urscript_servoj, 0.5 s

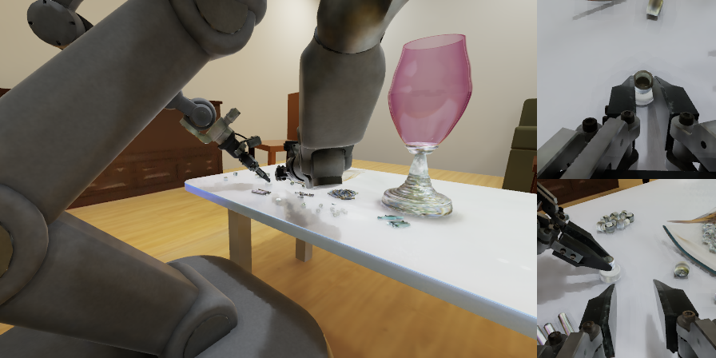R joints -75 68 -8 74 2 22 -17, 272 61 42, 47 81 -35, 86 -50 0, 30. L joints 94 -67 -14 -96 -1 10 9, 282 137 23, 61 -36 -71, -50 -86 0, 14. Camera -287 -452 217, 68 70 -23, 72 -70 0
servoj([-1.3024, 1.1844, -0.1479, 1.2932, 0.0301, 0.3885, -0.2948]) # right
rq_move(167) # right
servoj([1.6330, -1.1726, -0.2426, -1.6777, -0.0257, 0.1743, 0.1592]) # left
rq_move(213) # left

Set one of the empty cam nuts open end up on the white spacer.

rq_move(172) # right
servoj([1.6317, -1.1737, -0.2418, -1.6750, -0.0250, 0.1719, 0.1592]) # left
rq_move(170) # left
